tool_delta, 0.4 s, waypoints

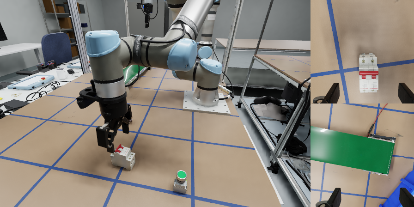R -70 87 1487, -9 100 4, 7 -3 100, 88. L -115 353 373, 0 100 0, 33 0 94, 88. Camera 458, 0 49 87, 100 0 0

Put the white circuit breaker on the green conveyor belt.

L497501517500500498487
